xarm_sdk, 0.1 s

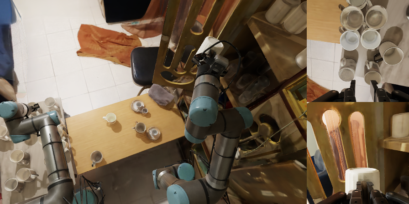R 374 -319 910, 79 -52 -32, -58 -81 -12, 13. L 552 518 300, 34 1 -94, -24 97 -8, 29. Camera -3 83 1512, 35 -21 -91, -25 -96 13
right.set_servo_cartesian([374.2, -318.6, 909.6, -159.3, -70.0, -55.3])
right.set_gripper_position(126)
left.set_servo_cartesian([551.9, 518.5, 300.1, -175.0, 19.5, -164.3])
left.set_gripper_position(286)

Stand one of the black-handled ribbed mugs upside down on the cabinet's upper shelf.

right.set_servo_cartesian([360.4, -377.7, 1001.7, -154.9, -85.7, -72.3])
right.set_gripper_position(0)
left.set_servo_cartesian([557.0, 622.2, 249.4, -180.8, 4.9, -176.6])
left.set_gripper_position(287)
